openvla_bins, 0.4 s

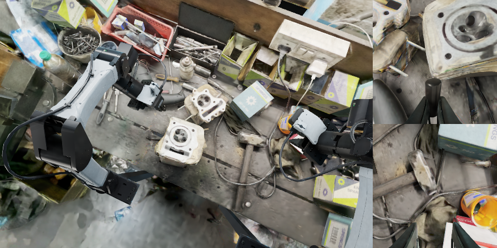R 313 39 611, -28 -7 96, 60 -79 12, 30. L -92 -57 729, 65 46 60, -45 87 -19, 10. Camera 844, 0 -18 -98

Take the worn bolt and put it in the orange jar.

106 139 115 136 113 122 75 155 149 117 117 150 123 0
